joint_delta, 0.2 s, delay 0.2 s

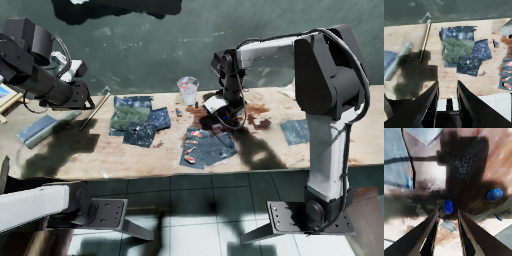R joints 28 123 92 -59 0 -92, 356 -120 27, -1 0 -100, 86 50 -1, 37. L joints 3 65 62 -64 2 3, 251 319 191, 40 -1 -91, -1 -100 1, 34. Camera -90 -9 559, 58 4 -81, 2 -100 -3

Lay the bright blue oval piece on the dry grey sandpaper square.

R503510486523502500499 L500500500500500500501
